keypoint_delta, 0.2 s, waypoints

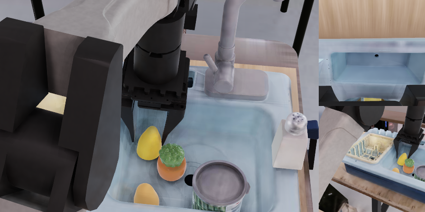R -15 552 436, -6 100 6, 99 7 -10, 37. Camera 603, 0 75 66, 100 0 0

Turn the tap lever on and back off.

R499446493532502542541486540
